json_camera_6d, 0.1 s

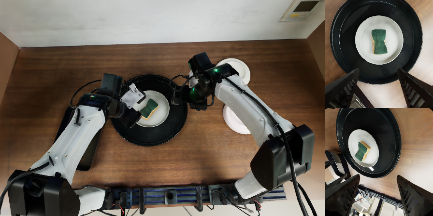R 80 -16 703, -36 32 88, 93 20 31, 83. L -122 17 711, 27 11 96, 74 61 -28, 80. Camera 791, 0 -37 -93
{"right": {"position": [0.080, -0.016, 0.703], "rotation": [0.079, -0.927, 0.366, 0.929, 0.202, 0.311], "gripper": 0.083}, "left": {"position": [-0.122, 0.017, 0.711], "rotation": [0.611, -0.787, -0.082, 0.743, 0.606, -0.285], "gripper": 0.080}}

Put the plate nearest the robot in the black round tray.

{"right": {"position": [0.080, -0.015, 0.705], "rotation": [0.082, -0.924, 0.373, 0.930, 0.205, 0.304], "gripper": 0.084}, "left": {"position": [-0.121, -0.002, 0.691], "rotation": [0.606, -0.781, -0.153, 0.741, 0.624, -0.247], "gripper": 0.081}}
